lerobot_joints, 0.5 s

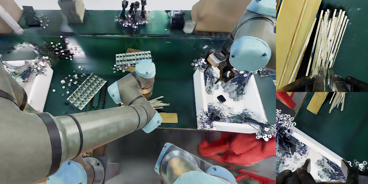R joints 64 -102 115 -104 -91 35, 412 -302 232, 0 -1 -100, 87 50 0, 64. L joints 39 -79 129 -140 -91 21, 370 -6 23, 0 0 -100, 95 32 0, 12. Camera 63 2 761, 44 3 -90, 3 -100 -2
{"right_j1.pos": 64.4, "right_j2.pos": -101.7, "right_j3.pos": 114.9, "right_j4.pos": -103.6, "right_j5.pos": -90.8, "right_j6.pos": 35.2, "right_grip.pos": 73, "left_j1.pos": 38.5, "left_j2.pos": -79.4, "left_j3.pos": 129.0, "left_j4.pos": -139.8, "left_j5.pos": -90.8, "left_j6.pos": 20.6, "left_grip.pos": 13}

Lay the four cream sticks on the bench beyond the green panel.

{"right_j1.pos": 64.4, "right_j2.pos": -101.7, "right_j3.pos": 114.9, "right_j4.pos": -103.6, "right_j5.pos": -90.8, "right_j6.pos": 35.2, "right_grip.pos": 74, "left_j1.pos": 38.6, "left_j2.pos": -80.2, "left_j3.pos": 128.9, "left_j4.pos": -138.9, "left_j5.pos": -90.8, "left_j6.pos": 20.7, "left_grip.pos": 0}
